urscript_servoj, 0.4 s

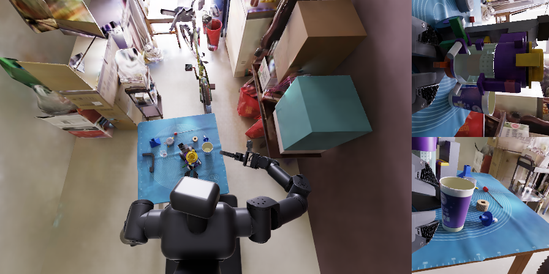R joints -28 -60 63 -87 -109 25 22, 404 -151 126, 37 82 -44, 8 -50 -86, 22. L joints 13 29 -61 -84 10 -31 52, 274 73 81, 96 -11 -24, -11 -99 -2, 23. Camera 74 -34 1341, 35 0 -94, -2 -100 -1
servoj([-0.4922, -1.0386, 1.0961, -1.5129, -1.9010, 0.4331, 0.3895]) # right
rq_move(186) # right
servoj([0.2265, 0.5056, -1.0641, -1.4703, 0.1673, -0.5412, 0.9159]) # left
rq_move(185) # left

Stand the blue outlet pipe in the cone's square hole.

servoj([-0.6629, -0.9186, 1.0973, -1.3482, -1.8931, 0.5946, 0.2620]) # right
rq_move(180) # right
rq_move(182) # left
